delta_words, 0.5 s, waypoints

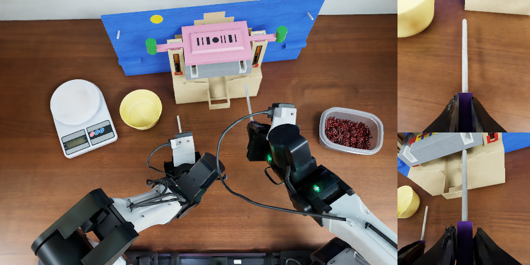R 122 724 278, -29 58 76, 94 34 10, 13. L -50 860 257, -11 67 73, 98 -4 18, 14. Camera 895, -1 94 35, 100 1 0

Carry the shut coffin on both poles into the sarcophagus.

R down 4 tipnear 1 close 13 L left 9 down 20 away 2 ccw 1 tipleft 3 close 14
